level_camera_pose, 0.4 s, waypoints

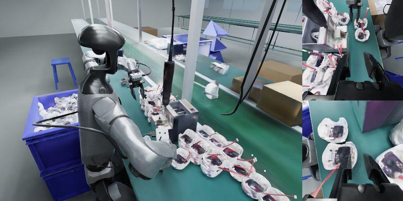R 29 544 514, -12 75 66, 99 10 7, 28. L -57 407 739, 27 72 -64, -95 8 -31, 31. Camera 583, 0 50 87, 100 0 0
R507636379488575566599510507028 L486602435527572436405508469031

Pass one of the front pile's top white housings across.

R506634377487576564599512506032 L485601441529573438407505462032
